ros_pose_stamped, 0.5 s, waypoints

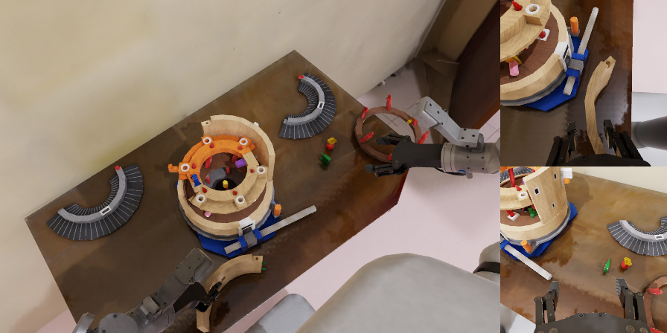R 260 -428 220, 75 31 -58, 39 -92 0, 72. L 302 13 135, 8 -70 -71, -99 -11 -1, 36. Camera 130 48 901, 37 -31 -88, -65 -76 0
right_pose: {position: {x: 0.2595, y: -0.4283, z: 0.2205}, orientation: {x: -0.871, y: -0.176, z: -0.450, w: 0.090}}
right_gripper: {position: 0.0715}
left_pose: {position: {x: 0.3021, y: 0.0135, z: 0.1351}, orientation: {x: 0.688, y: -0.618, z: 0.285, w: 0.252}}
left_gripper: {position: 0.0365}

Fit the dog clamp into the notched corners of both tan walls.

right_gripper: {position: 0.0724}
left_pose: {position: {x: 0.3021, y: -0.0018, z: 0.1195}, orientation: {x: 0.690, y: -0.616, z: 0.284, w: 0.254}}
left_gripper: {position: 0.0307}
